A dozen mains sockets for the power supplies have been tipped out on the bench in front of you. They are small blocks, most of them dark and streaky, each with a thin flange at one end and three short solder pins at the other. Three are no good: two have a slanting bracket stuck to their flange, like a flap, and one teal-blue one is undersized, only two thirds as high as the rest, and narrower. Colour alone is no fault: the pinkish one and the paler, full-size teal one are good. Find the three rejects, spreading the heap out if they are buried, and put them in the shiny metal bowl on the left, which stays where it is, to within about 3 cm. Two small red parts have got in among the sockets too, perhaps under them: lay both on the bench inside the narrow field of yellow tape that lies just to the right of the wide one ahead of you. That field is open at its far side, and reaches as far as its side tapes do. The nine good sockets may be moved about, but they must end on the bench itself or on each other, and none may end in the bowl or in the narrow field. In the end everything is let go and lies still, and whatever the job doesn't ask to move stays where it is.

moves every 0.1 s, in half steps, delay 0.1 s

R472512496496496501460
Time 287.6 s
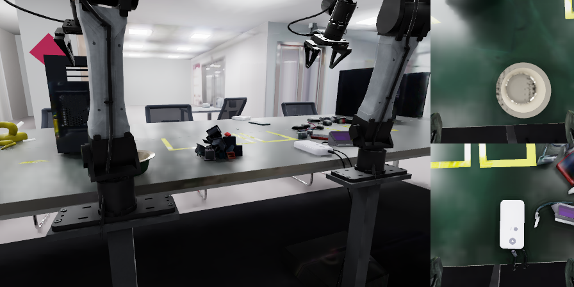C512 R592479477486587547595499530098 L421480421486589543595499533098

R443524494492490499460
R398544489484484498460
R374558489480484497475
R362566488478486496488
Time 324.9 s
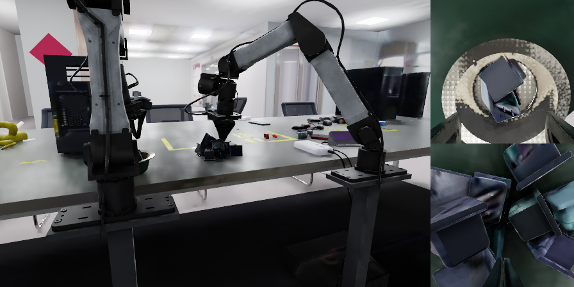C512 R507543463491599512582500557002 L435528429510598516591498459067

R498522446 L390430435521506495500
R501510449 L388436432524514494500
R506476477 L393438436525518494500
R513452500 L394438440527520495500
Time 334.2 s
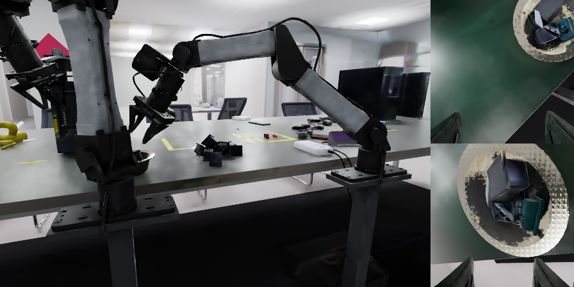C512 R448527417444583506579555474048 L400507407518592536590499457067

R565460492
R539496493
R522520493498500493500
R511530493498500493500
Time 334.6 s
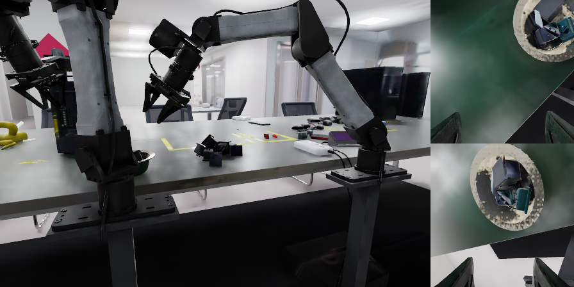C512 R457516417442581506578557474048 L400507407518592536590499457067

R508530495498500493500
R506526494500500494500
R506526494500498494500
R506522496
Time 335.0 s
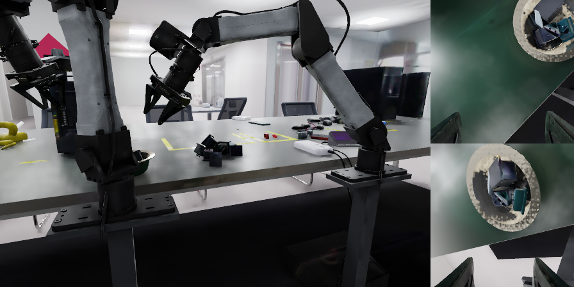C512 R458518416444582506579556473048 L400507407518592536590499457067

R503516499
R500508500
R498506499
R498506499
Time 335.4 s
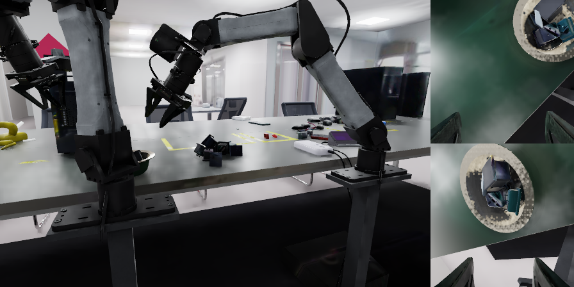C512 R459519416445583506579555474048 L400507407518592536590499457067

R500506500
R500506500
R500506500
R500504500
R500504500
R500504500
R500504500
R500504500
R500504500
R500504500
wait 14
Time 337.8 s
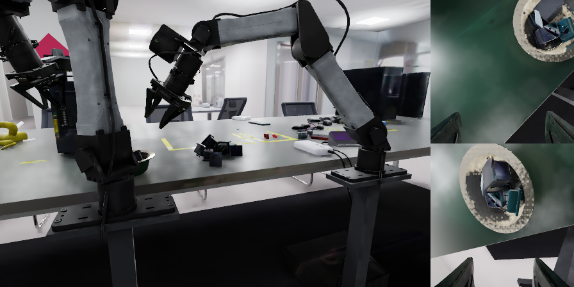C512 R459519416445583506580555474048 L400507407518592536590499457067

done
